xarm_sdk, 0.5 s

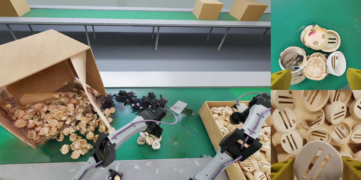R 324 -672 212, 19 -22 -96, -8 -98 20, 55. L 322 -146 122, 19 -24 -95, -55 -83 10, 69. Camera -66 2 907, 69 -5 -72, -4 -100 3
right.set_servo_cartesian([324.2, -672.5, 212.4, 168.0, -11.5, -2.5])
right.set_gripper_position(494)
left.set_servo_cartesian([321.6, -145.8, 122.0, 174.3, -16.8, -32.1])
left.set_gripper_position(624)

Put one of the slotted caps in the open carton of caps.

right.set_servo_cartesian([328.5, -677.4, 154.6, 167.7, -11.4, -2.5])
right.set_gripper_position(201)
left.set_servo_cartesian([347.3, -157.8, 81.7, 174.5, -20.2, -54.7])
left.set_gripper_position(690)
